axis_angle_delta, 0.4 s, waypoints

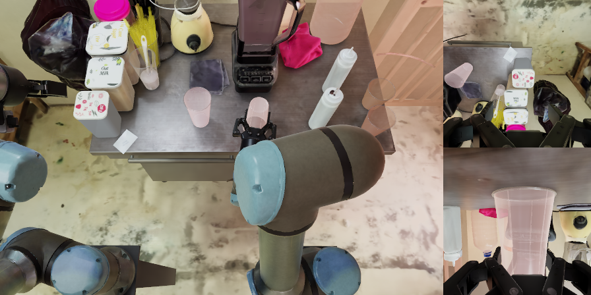R 505 -153 97, 98 -19 -2, 19 98 0, 71. L 372 368 424, 47 0 -88, -1 100 -1, 88. Camera -21 -42 1016, 40 1 -92, 0 -100 -1

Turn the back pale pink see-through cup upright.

right position: 0.2 0.7 4.0; rotation: 0.43 -0.78 0.45 2.7; gripper: 7.0
